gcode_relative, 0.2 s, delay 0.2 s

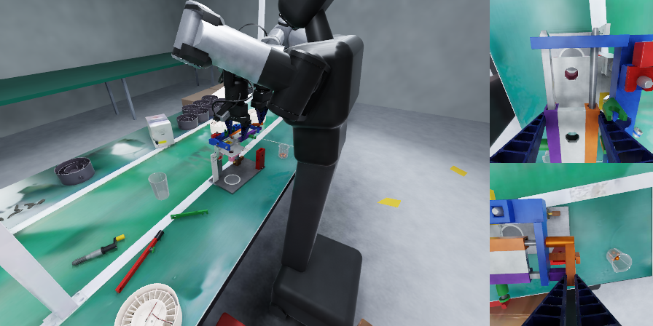R 238 -80 242, 14 -2 -99, -16 -99 0, 12. L 278 69 220, 1 9 -100, 99 -14 0, 64. Camera -163 769 644, 41 -72 -56, -87 -50 0

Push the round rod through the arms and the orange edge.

T1 G91 G1 X-0.1 Y0.1 Z0.0 A0.2 B0.1 C-0.2 S24.6
T2 G91 G1 X0.0 Y0.0 Z0.0 A0.0 B0.0 C0.0 S22.6
